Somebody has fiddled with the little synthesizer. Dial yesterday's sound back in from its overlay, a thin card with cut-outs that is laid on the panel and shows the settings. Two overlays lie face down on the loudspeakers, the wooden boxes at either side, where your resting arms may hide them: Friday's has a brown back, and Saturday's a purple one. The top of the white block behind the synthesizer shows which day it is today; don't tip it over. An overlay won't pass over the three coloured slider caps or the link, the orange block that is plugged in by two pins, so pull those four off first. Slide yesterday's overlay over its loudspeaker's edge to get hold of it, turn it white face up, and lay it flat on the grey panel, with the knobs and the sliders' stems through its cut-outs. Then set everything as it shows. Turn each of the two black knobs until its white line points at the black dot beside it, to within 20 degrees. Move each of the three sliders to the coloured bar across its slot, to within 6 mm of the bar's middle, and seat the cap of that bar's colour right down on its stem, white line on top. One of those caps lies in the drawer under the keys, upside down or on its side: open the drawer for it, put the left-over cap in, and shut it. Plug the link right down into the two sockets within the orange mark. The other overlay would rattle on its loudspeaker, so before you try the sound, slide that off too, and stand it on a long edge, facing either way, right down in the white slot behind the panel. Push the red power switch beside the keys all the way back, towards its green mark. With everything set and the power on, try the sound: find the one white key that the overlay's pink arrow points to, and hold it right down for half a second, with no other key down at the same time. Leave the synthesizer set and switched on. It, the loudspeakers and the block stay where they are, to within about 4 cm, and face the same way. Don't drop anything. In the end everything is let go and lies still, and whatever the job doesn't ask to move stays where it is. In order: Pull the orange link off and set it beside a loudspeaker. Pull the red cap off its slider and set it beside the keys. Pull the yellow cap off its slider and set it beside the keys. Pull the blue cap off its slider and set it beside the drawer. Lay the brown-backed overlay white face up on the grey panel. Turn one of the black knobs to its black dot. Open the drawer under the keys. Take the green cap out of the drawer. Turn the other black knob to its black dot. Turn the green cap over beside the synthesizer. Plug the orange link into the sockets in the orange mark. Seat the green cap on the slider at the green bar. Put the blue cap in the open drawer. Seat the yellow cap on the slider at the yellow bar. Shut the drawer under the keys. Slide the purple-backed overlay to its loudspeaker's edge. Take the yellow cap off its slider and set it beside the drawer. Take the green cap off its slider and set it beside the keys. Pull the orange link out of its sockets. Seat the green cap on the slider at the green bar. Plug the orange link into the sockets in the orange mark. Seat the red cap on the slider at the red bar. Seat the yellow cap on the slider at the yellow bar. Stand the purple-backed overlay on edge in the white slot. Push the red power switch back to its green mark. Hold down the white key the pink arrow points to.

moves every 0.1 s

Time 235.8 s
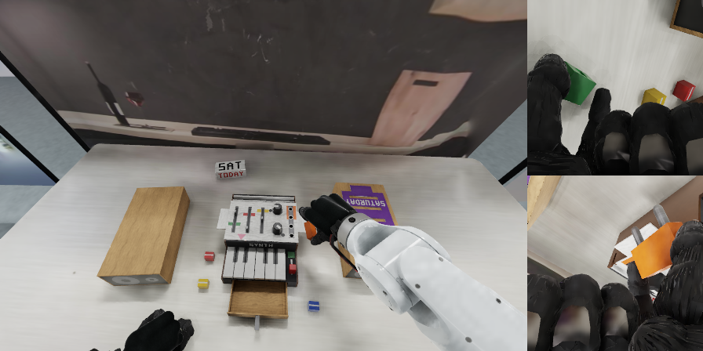C548 R531621317467594501506504400038e598584218 L448650268486598513566500575037e377552209

R487500534499503525490 L507502492518500521500
R486500532499503526490 L506502493510499511500
R488501531499503526490 L505503494
R489503528499503526490
R491506525498504526490
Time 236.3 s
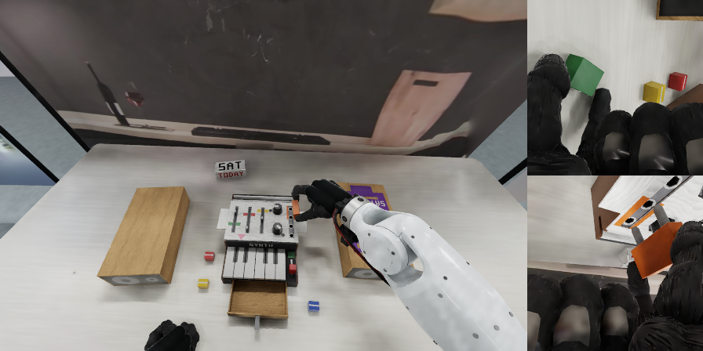C548 R524622331431572501502503400038e589590221 L450651266472593525566500575037e380559207

R493510517498503526490
R496512512498503526490
R499509506498502515490
R500505503499501504490
R499498502
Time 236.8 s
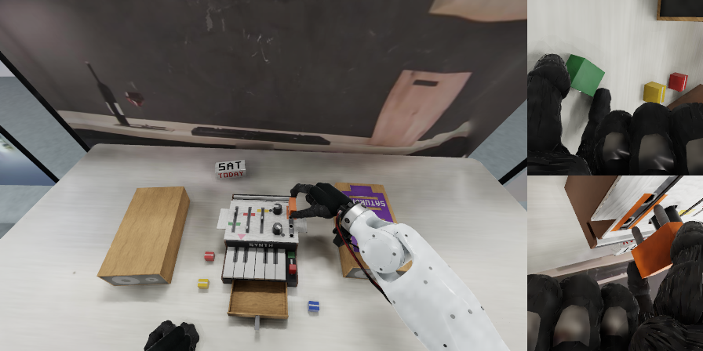C548 R523626336412547502498500400038e582593223 L450651266472593525566500575037e380559207

R499498502
R499498501
R499498501
R499498501
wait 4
R499503501499502495490 L500504501500497500500
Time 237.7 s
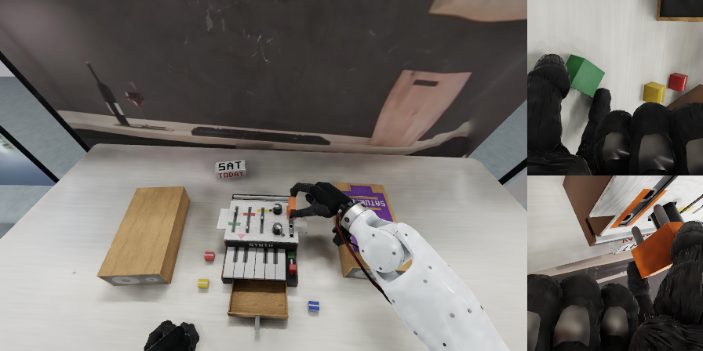C548 R523626336412548503497500400038e582593223 L449651266472593524565500576037e380560207

R499507501499503490490 L500508502500495500500
R496506498499501493490 L501506501500497500461
R496506497 L500505500499499500461
R498507498 L500502500499500500484
R499509498 L500501499499500500484
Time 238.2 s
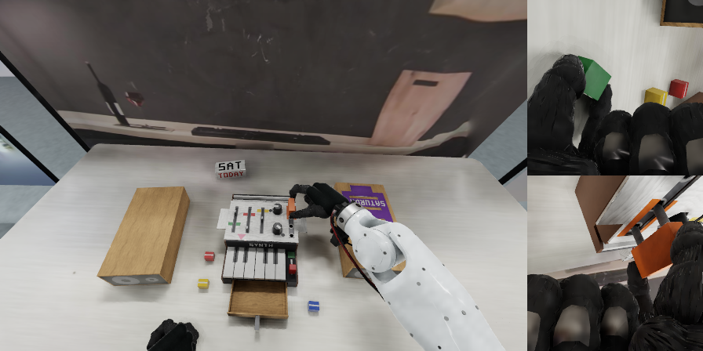C548 R522628336416554505495500400038e581593223 L450652267471593524562499578020e381562206

R500506498 L500501499499500500484
R500503499 L500501499
R500503499 L500492499
R500503499 L499483499
R500503499 L500487500
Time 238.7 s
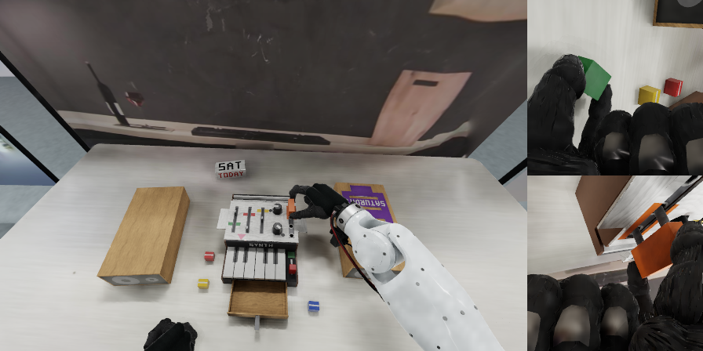C548 R522628336416554504495500400038e581593223 L449649267471593523562500578020e380560206

R500503499 L500495500
R500503499
R500502499
R500502499
hold
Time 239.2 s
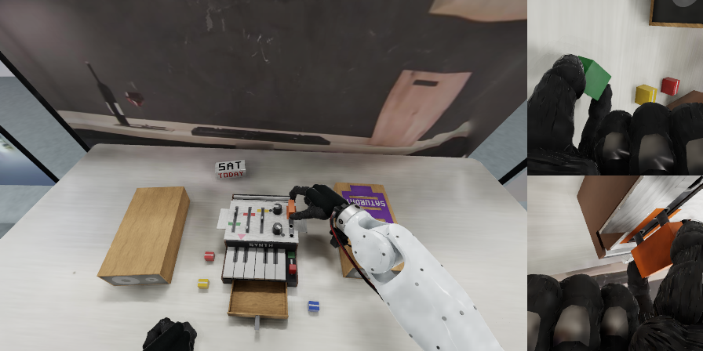C548 R522629336416554504495500400038e581593223 L449648267471593523562500578020e380558207

hold
R500504499 L500500500495496489490
R500510499 L499500500489493477490
R500508499 L496497504489492473490
R500503500 L495497505490491474490
L495498504489491475490
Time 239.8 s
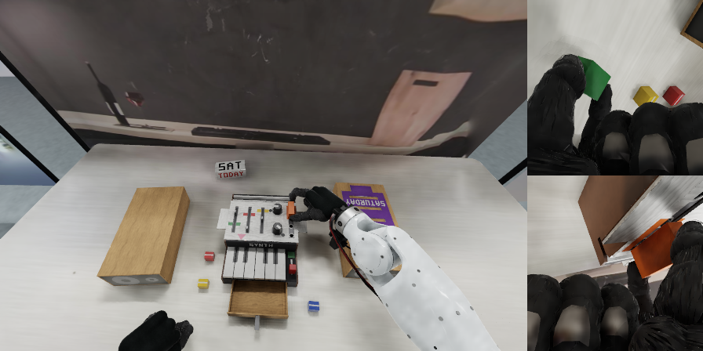C548 R522631336416554504495500400038e581593223 L451648266513599502549492587020e376550208

R500502500 L495499503489491474490
R500502500 L494500503489491474490
R500502499 L494501502488492474490
R501502499 L495501503488492474490
L495501503488491474490
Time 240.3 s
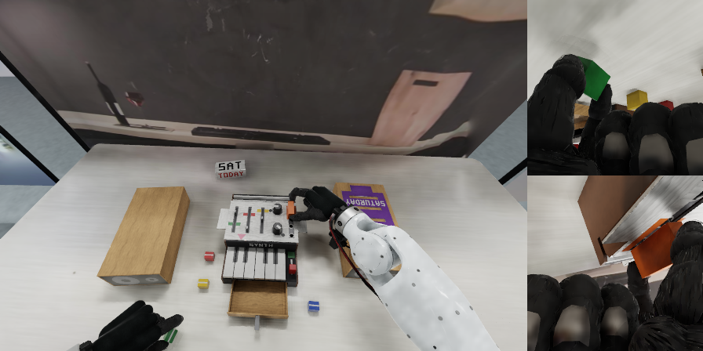C548 R522631336416554504495500400038e581593223 L450647267561578487530493595020e376549208

L497502502488491474490
L497502502488491474490
L497509502492493481490
L497516502495495488490
L499511502497497494525
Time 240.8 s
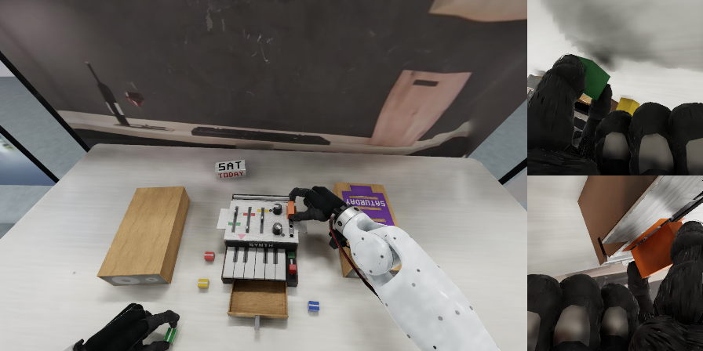C548 R522631336416554504495500400038e581593223 L449650267585550485517500598020e379557207

L500504502500499499525
L501500502501500500515
hold
hold
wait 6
R500501500500500500525 L500486500502505502500
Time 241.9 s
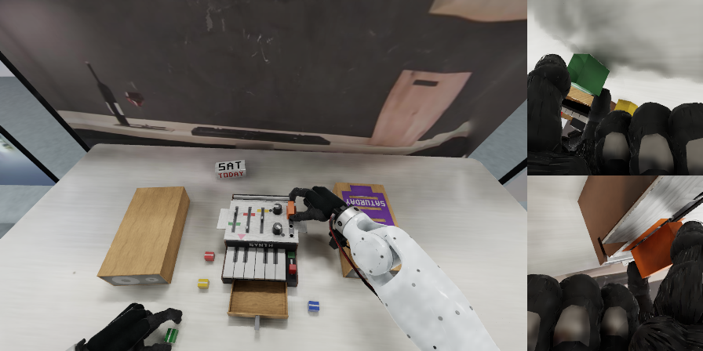C548 R522631336416554504495500400038e581593223 L449651267586549486517500599037e380559207

R500501500500500500525 L500473500504510503500
R500501500500500500518 L498479501507517505500
R499494502 L499493501509523506500
R498481503 L498500504510524507500
R499469503 L498499507510523506500
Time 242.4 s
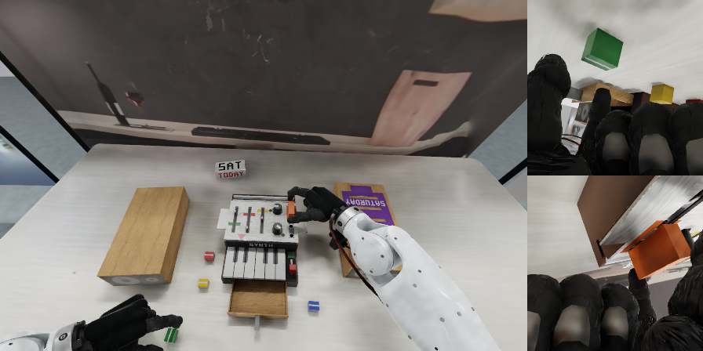C548 R522629336416554504495499400055e582593222 L449645265570561463553491584037e378554211

R511465498501498496500 L499498507510523506500
R522468493501497491500 L500498507511523506500
R532479491502497486494 L500498506511523506500
R536489488502497484494 L500499505510523506500
R539495486501497484493 L501499504510523506500
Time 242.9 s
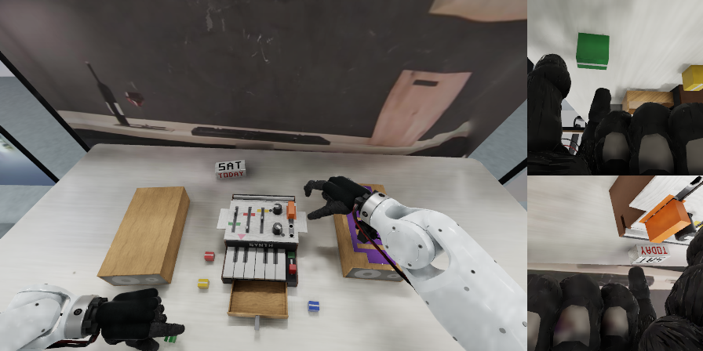C548 R535619331429570500500500400051e593587219 L448645266541577451585487551037e380558218

R539495486501496484495 L502498505510523505500
R539496486501496483494 L502498504510523505500
R538495486501496483495 L501499504510523506500
R537495486501496483493 L502498503509523506496
R538495486501496483500 L503498503509524506500
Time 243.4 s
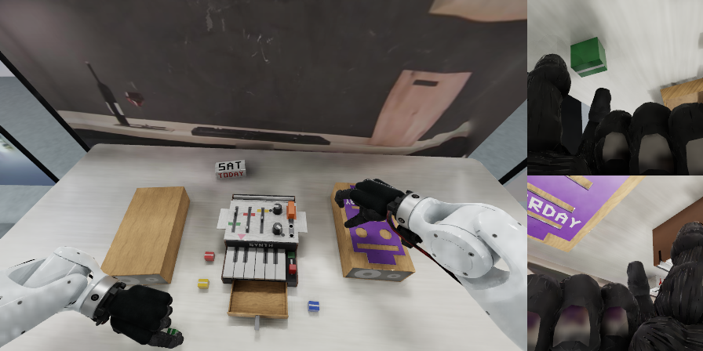C548 R555618324453588497507500400038e605578215 L448646266510588454599493508037e382560226

R523497492500497490500 L503498503510524506500
R507499498 L503498503510524506500
L503497502506514503500
L503497502501503500500
hold
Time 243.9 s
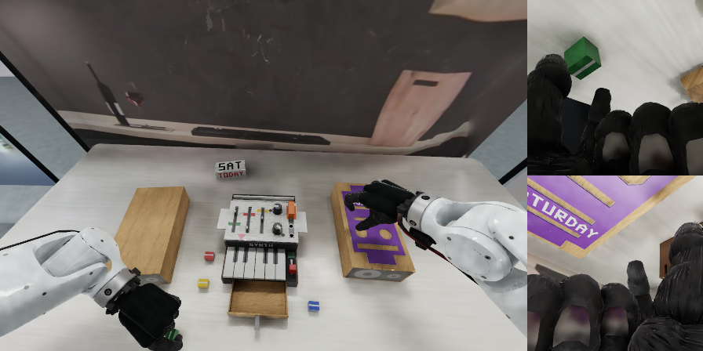C548 R559618323459591496509500400037e608575214 L449645267494593463598499482036e384560232

hold
hold
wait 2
L502508496500497500500
L504516492500494500500
L502518491500496500500
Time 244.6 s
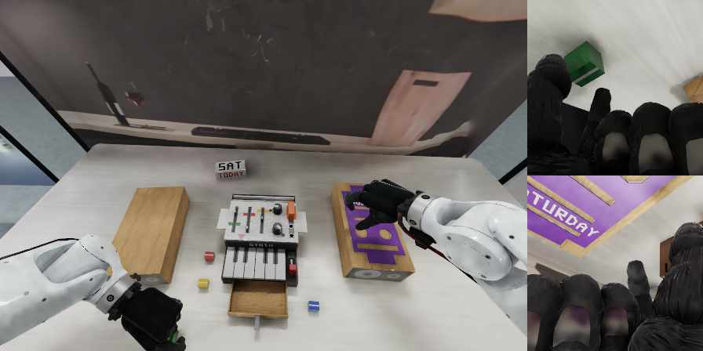C548 R559617323459591496509500400037e608575214 L450649265495593463599499487036e384561231

L500517495
L500510499500500500465
L500504499500500500465
L500501499500500500490
L500501499500500500490
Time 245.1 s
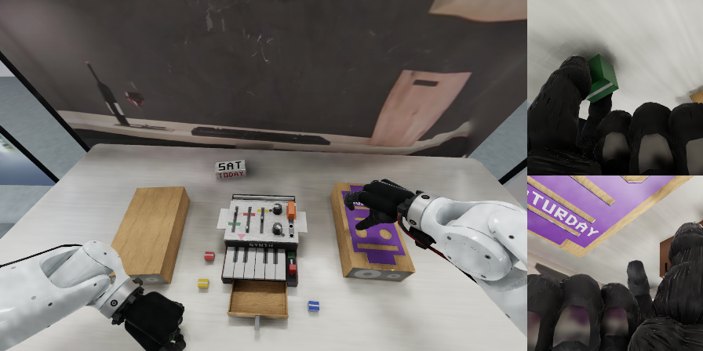C548 R559617323459591496509500400037e608575214 L450652265496593463599499487015e385562230

L500501499500500500490
L500492499
L500483500
L499487501
L499495503
L499499502
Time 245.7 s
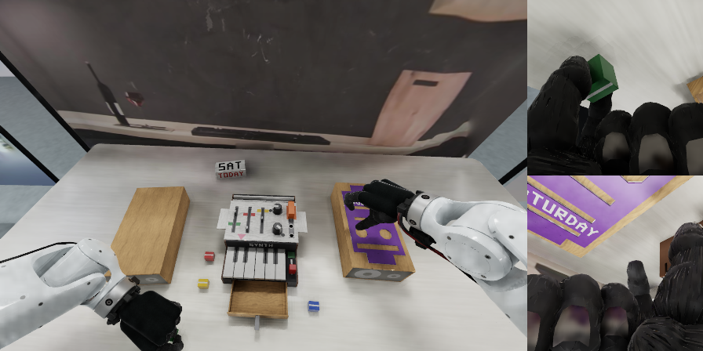C548 R559617323459591496509500400037e608575214 L450648264496593462599499487015e383560230

L499499502
L500499501
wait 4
L502483505500489501490
L504467510500479501490
L505465513500477501490
L507471515500477501490
L512480523500477501490
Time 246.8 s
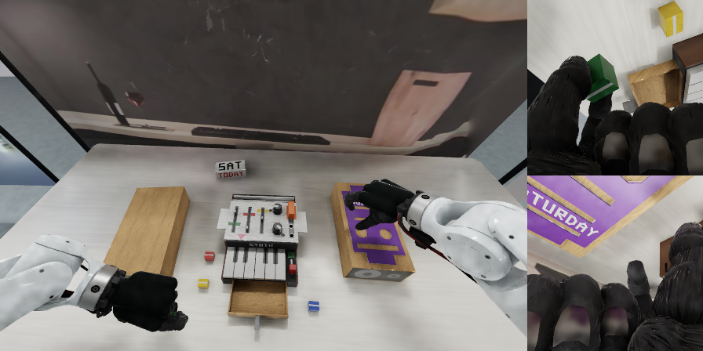C548 R559617323459591496509500400037e608575214 L453635272508593463598500521015e378553222

L515487530500476501490
L520491537501476500490
L523494540501477500490e507513508
L524495541500477500490e510517511
L524494542500477501490
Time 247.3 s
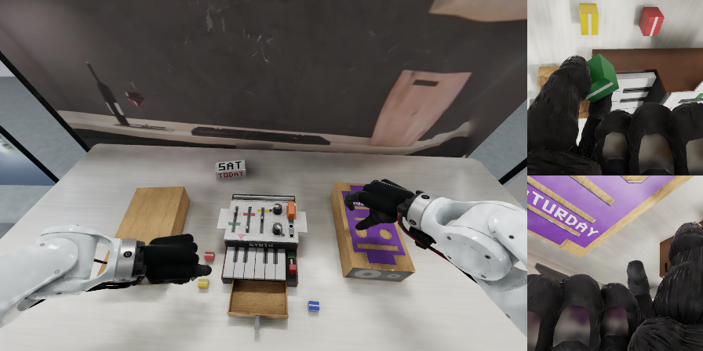C548 R559617323459591496509500400037e608575214 L462630293522593470576503565015e381559224

L525493543501476500490
L526492544501476499490
L526493542501477500490
L526493544501476500490
L526492544501476499490
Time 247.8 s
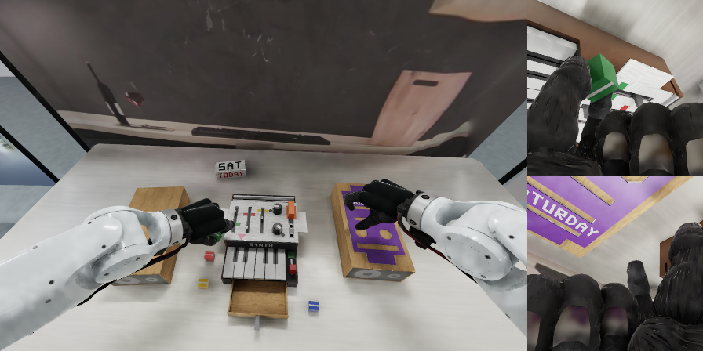C548 R559617323459591496509500400037e608575214 L473628316531594484539503592015e393572232

L526493544501476499490
L526493544500476499490
L527493543500476500490
L519495525500487500490
L511497507
